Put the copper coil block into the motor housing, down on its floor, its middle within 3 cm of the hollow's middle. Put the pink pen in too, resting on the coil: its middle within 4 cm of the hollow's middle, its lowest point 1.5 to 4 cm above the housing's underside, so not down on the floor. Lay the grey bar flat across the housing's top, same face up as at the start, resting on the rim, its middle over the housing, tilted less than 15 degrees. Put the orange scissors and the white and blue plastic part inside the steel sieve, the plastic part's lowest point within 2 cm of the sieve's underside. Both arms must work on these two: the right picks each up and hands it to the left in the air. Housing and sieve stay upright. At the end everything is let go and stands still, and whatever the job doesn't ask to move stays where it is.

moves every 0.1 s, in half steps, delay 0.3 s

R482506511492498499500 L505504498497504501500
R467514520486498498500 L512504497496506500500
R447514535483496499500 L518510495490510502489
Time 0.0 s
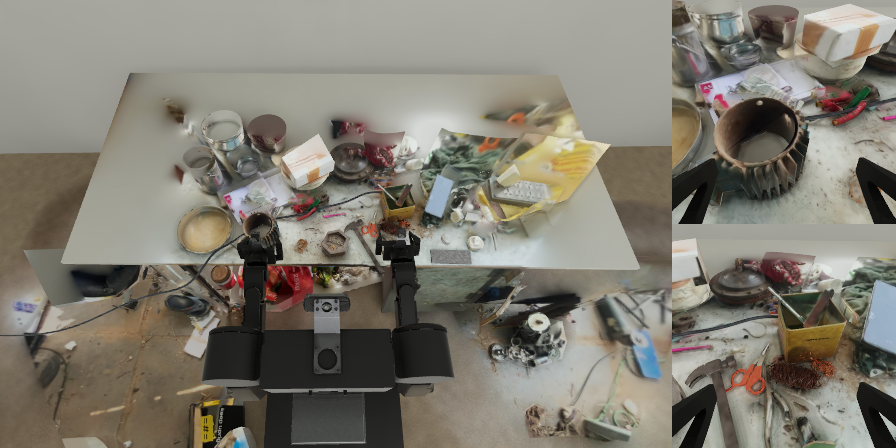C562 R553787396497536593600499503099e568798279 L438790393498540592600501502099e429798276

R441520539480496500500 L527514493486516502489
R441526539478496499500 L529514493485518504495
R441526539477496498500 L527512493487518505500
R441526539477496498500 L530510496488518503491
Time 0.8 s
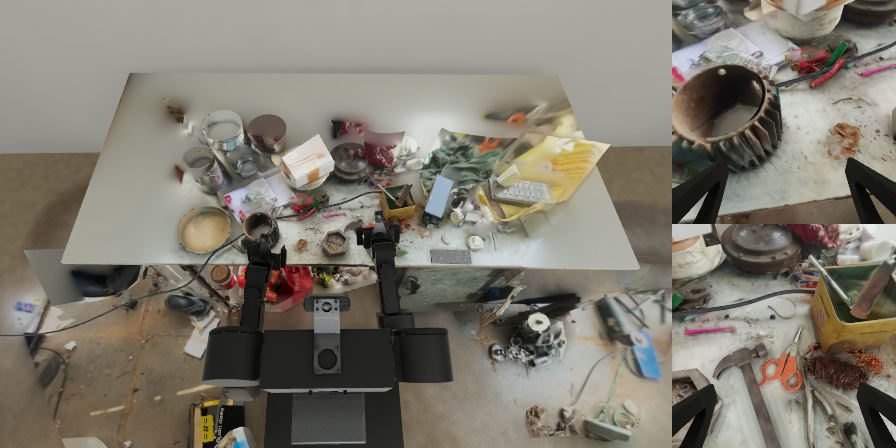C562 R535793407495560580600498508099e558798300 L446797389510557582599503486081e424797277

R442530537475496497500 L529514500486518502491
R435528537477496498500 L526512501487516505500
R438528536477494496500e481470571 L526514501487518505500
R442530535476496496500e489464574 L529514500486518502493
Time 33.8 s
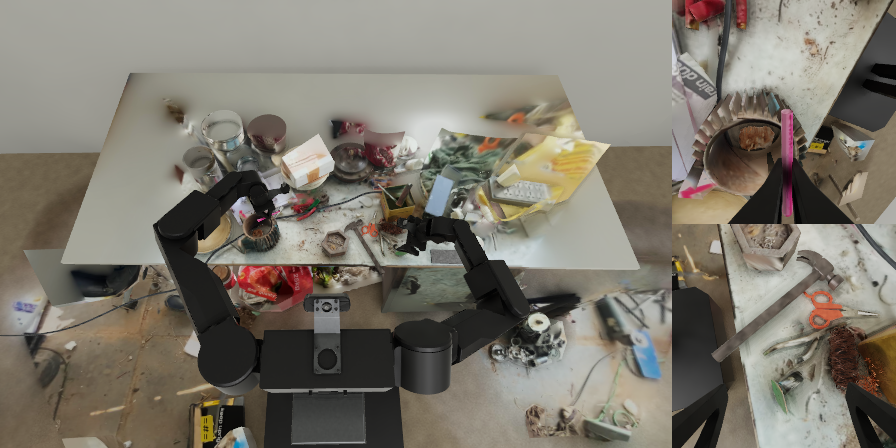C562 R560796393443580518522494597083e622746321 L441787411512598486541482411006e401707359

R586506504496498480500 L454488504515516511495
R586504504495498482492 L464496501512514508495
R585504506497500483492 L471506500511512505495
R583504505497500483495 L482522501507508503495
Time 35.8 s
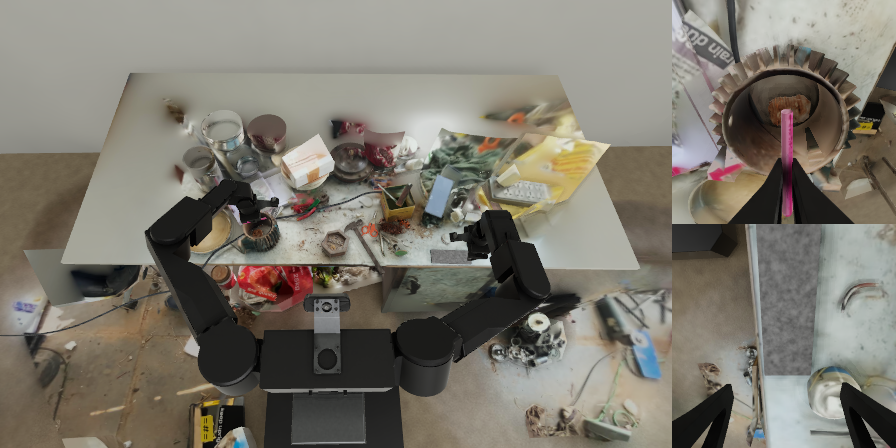C562 R622809388491600500503500600075e625725327 L427796412500600500523500403006e396709356

R502506510
R498510510
R497514507
R500508504
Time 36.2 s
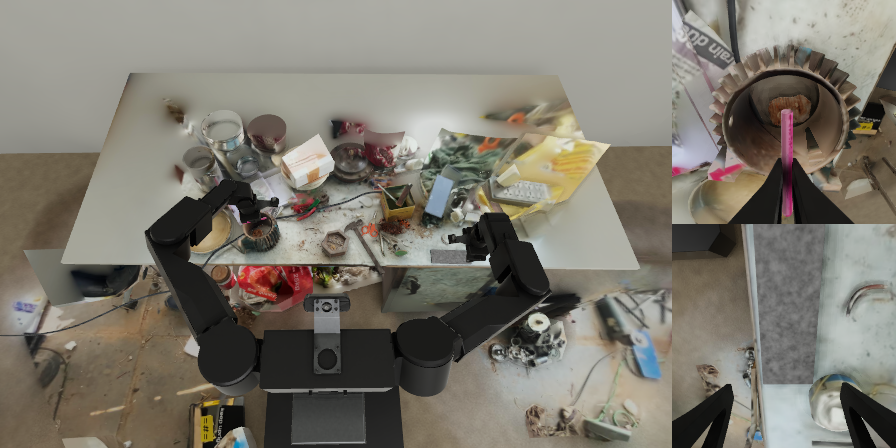C562 R622813388491600500503500600075e625725329 L427796412500600500523500403006e396709356

R501502503
hold
Re496494509
Re496494509
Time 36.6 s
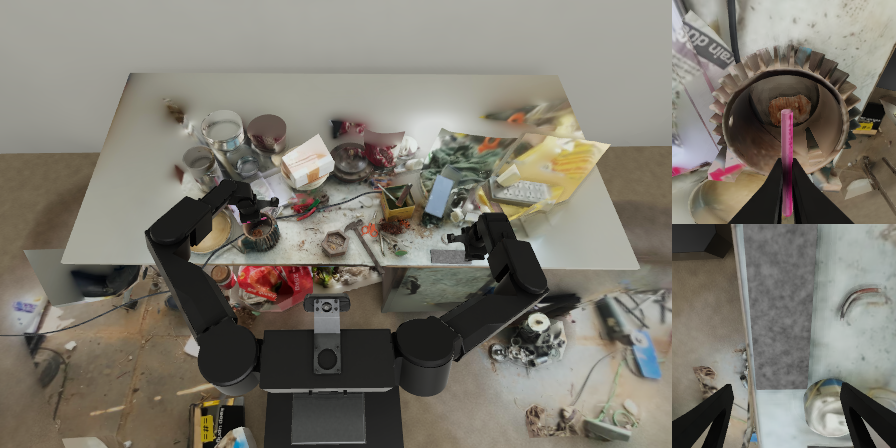C562 R621814390491600501503499600075e624725330 L427796412500600500523500403006e396709356

R504498502
R504490511
R500494509
R500498504
hold
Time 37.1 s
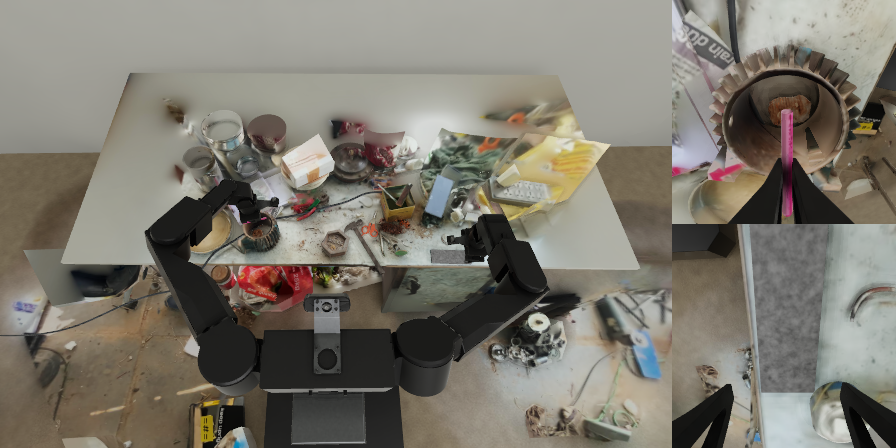C562 R621815389491600500503500600075e624725330 L427796412500600500523500403006e396709356

hold
R498502499
hold
hold
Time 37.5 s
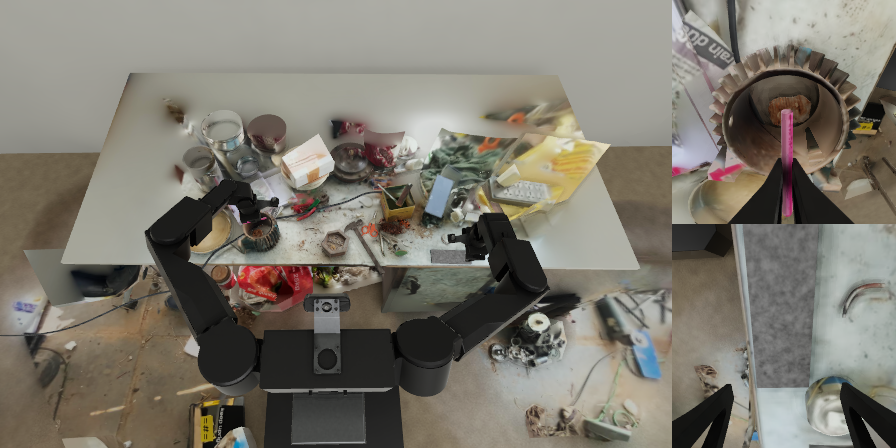C562 R622814389491600501503500600075e624725330 L427796412500600500523500403006e396709356

hold
R496508500 L500510500500492500495
R496516498 L501522498498482499495
R495528496 L504542491496478498495
R497536492496502498500 L505554489496476498495
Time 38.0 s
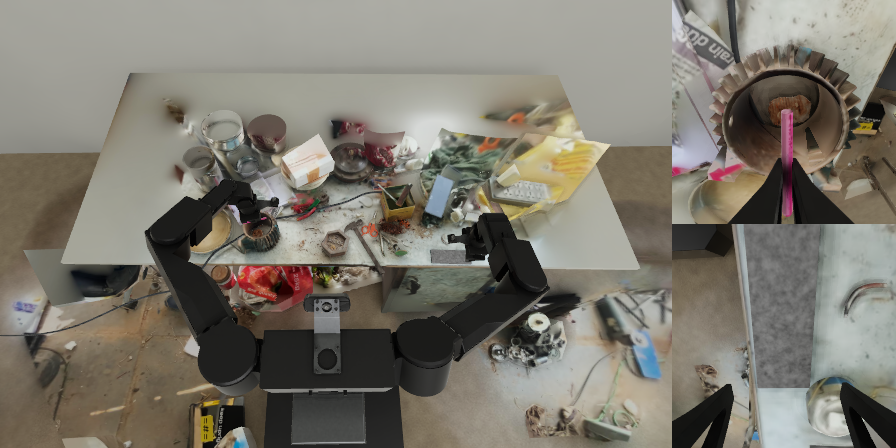C562 R622815389492600500503500600075e624725330 L427796412500600500523500403006e396709356

R498542486 L505558489496486498495
R499542482 L505554494
R503530484 L497538501
R504524486 L490532502
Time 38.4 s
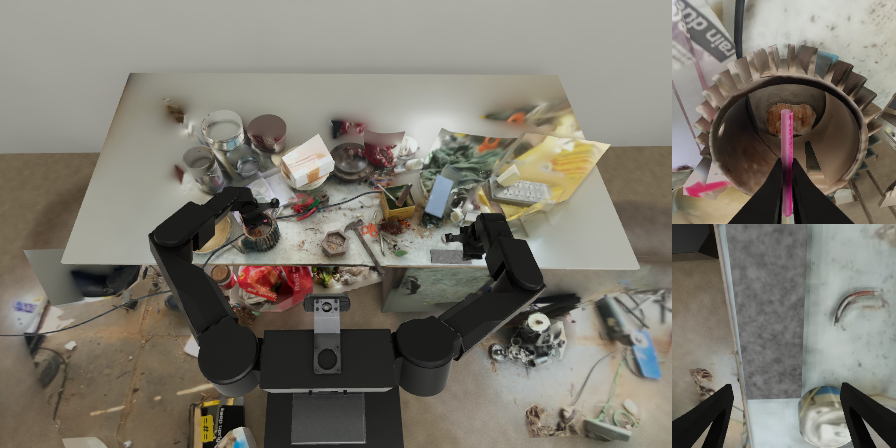C562 R620818391491600502504498600075e622726332 L427804411500600500538500407006e397714356

R503524488 L488528503
R501524487 L489530500
R504522486 L492526499
R504520486 L491522500
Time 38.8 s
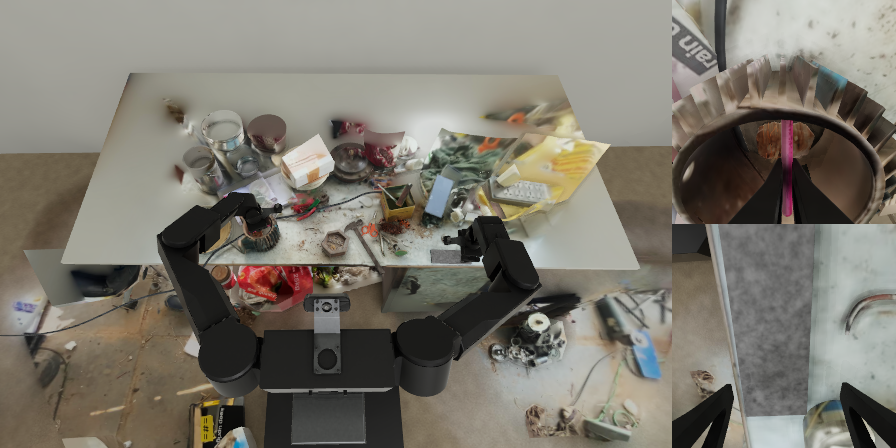C562 R620821391491600502504498600075e621728333 L429812411501600499538499408006e399719357

R506520487 L489518500
R504520486 L489518500e503518499
R505520485 L488520497e501518498
R504520486 L495518498
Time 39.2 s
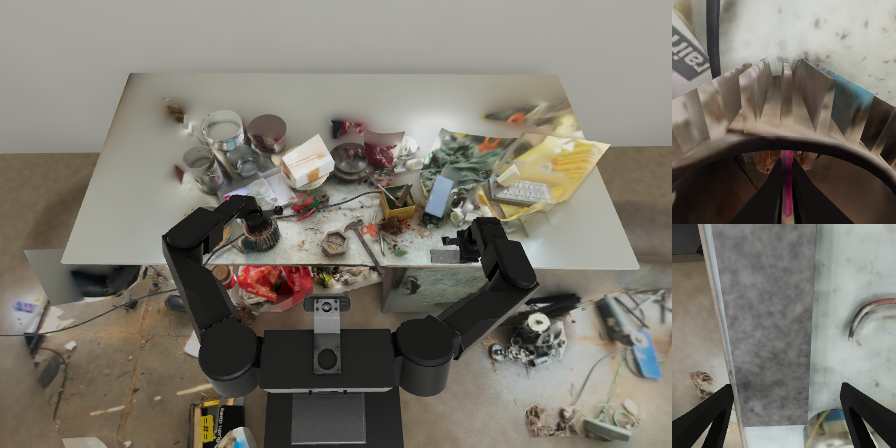C562 R620823391491600502505498600075e620729334 L429816411501600500539499408006e401721358

R504518486 L495508502
R504516486 L496502505
R504512486 L495500502
R507512485 L493500501
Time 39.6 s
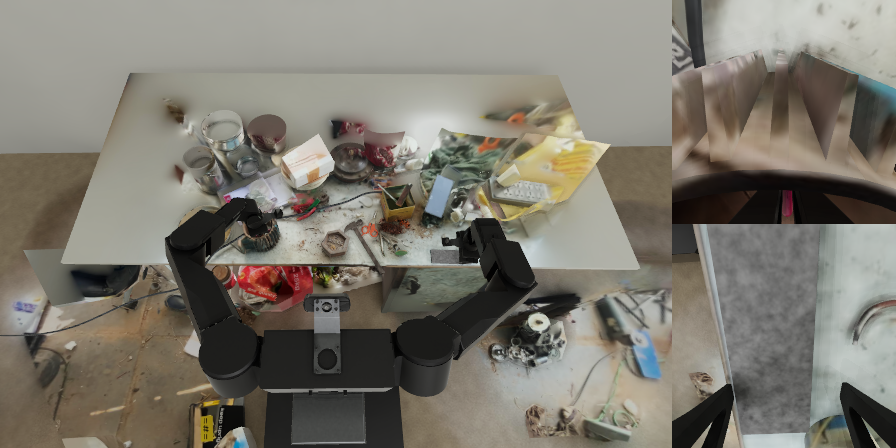C562 R620825391491600502505498600075e620730334 L428820410500600499539499408006e401724358

R507510485 L493500501
R507512485 L493500501
R503508488 L495500502
R502504495
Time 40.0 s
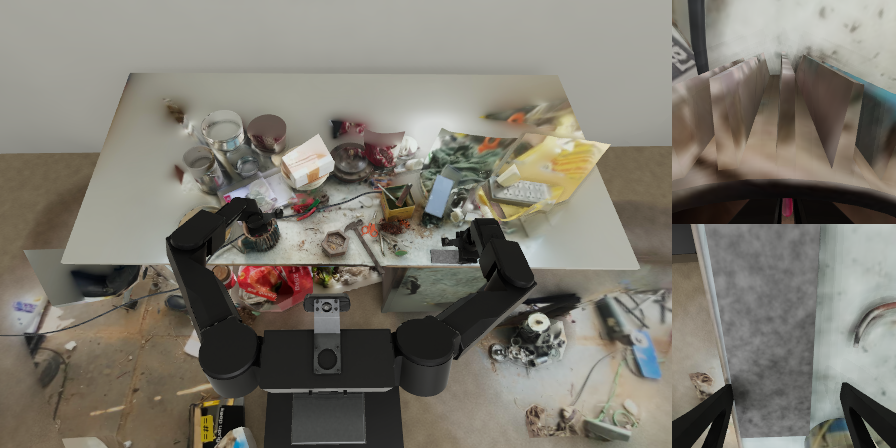C562 R619825391491600502505498600075e619730335 L428820411500600499539499408006e402724358

hold
hold
hold
R502500501500502500460 L496500498
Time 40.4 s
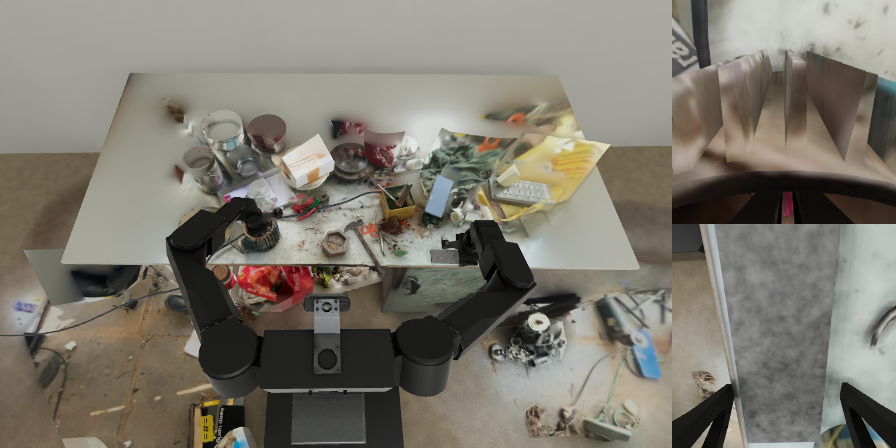C562 R620827390491600501504500600075e619731334 L427820411500600499539499408006e402724358

R503500499500502500460 L495500498
R500500500499500502460 L495500498
R500500500500500500460 L495500498
R502498501500502500460 L495500496498500499514
R499498502502500501460 L497500497498500499514
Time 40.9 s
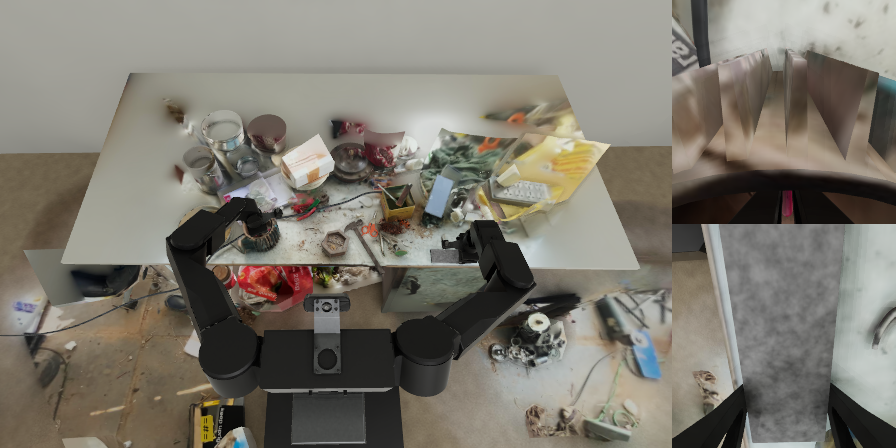C562 R620827389491600500504500600054e619731334 L427820411500600499539499408006e402724358

L497500501500500500512
hold
R495500502 L496500500
R496500500
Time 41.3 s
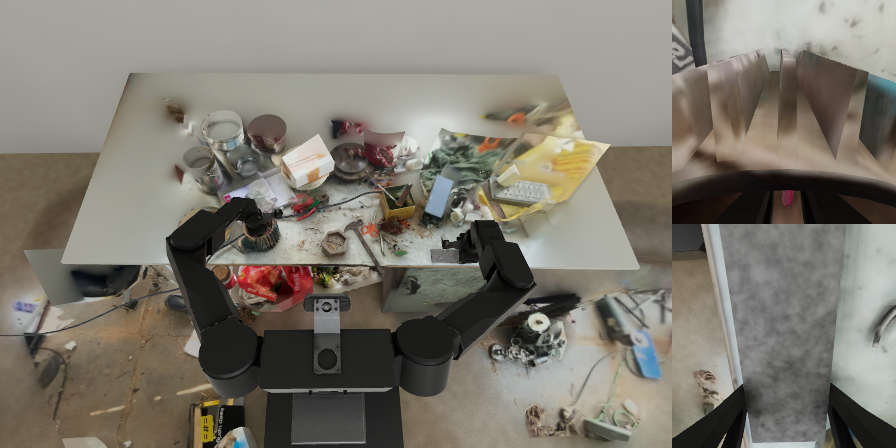C562 R620827389491600500504500600054e619731334 L427820411500600498538498408018e402724358

R495500502
R493470501 L500488500
R493440501 L500478500
R495440506 L502476501
R479432521507498503490 L501468503
R457422527505496502490 L502458505
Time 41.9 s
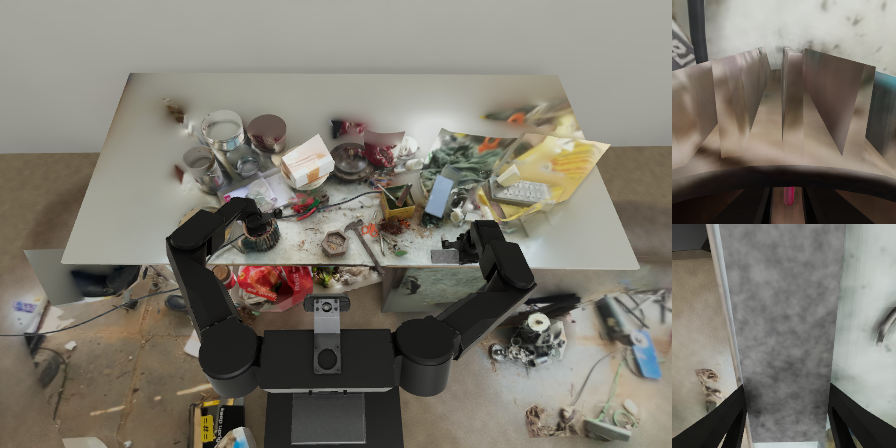C562 R620826388492600498505502600054e620730334 L427820411499600498539499408019e402724358

R447420531508494506490 L503454508
R440434532511492505490 L508438510
R434450525507494503490 L511422509
R425466521506492505490e496490509 L511408514504500495500
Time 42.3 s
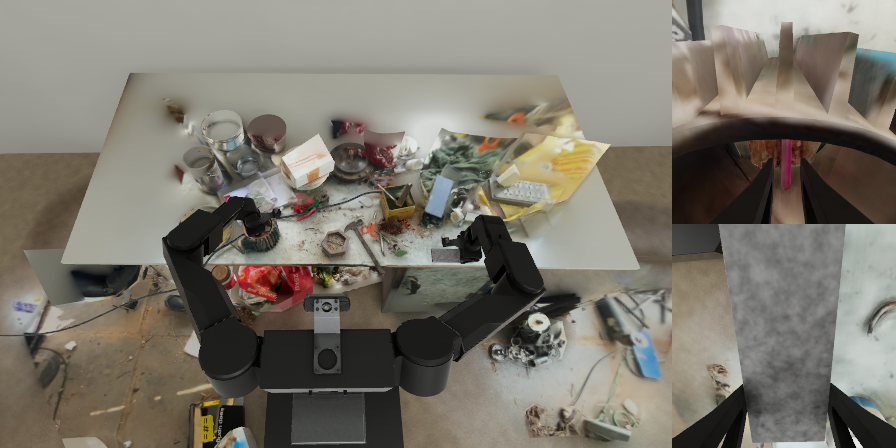C562 R617816387493600496505504600054e623727330 L425817410498600497539498408019e400722357

R420478521505490504490e493490516 L509404513506500496500
R447482511502490501490 L511430509506502496500e476472485
R436478520505492504490 L523434502506504487509e471480481
R425474521505492502490 L532430497506504481509
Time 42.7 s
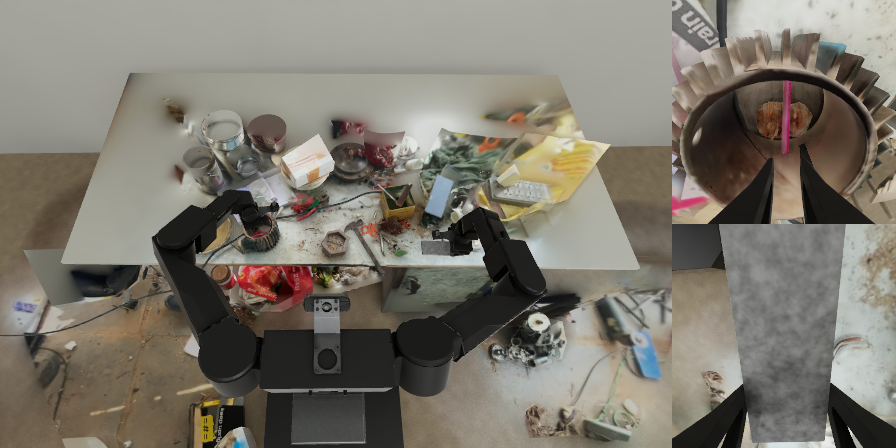C562 R608810390491600499505501600054e624726330 L425807410498600496540497408019e397717356

R408474524505488502490 L539444491509506475505
R402474524505488504490 L542458495512506473500
R407474522505488504490 L547474488510506474511
R414474520505488504490e479488532 L547484484508508473511
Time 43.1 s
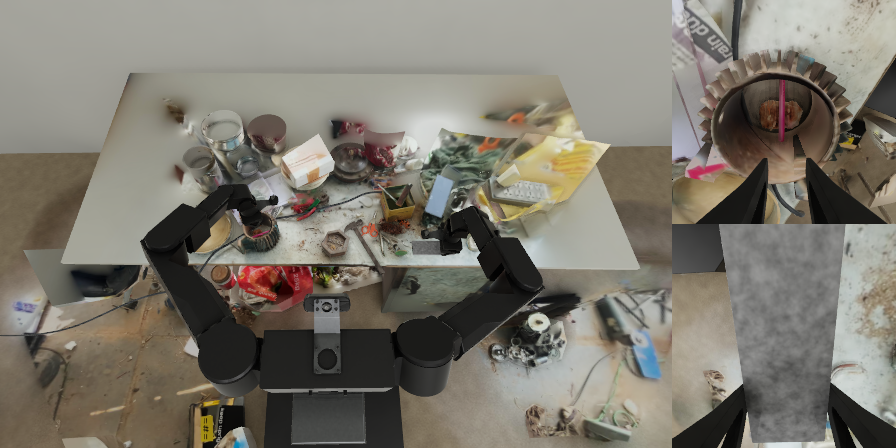C562 R597809391493600498503502600054e622727332 L429796410506600499539497408027e391713352

R412472520505490504490e476488533 L544494480508508473507
R410470519504488502490 L539502476506506476500
R409474518505488504490 L539500476506506476511
R407474517505488504490 L542494480507506475511
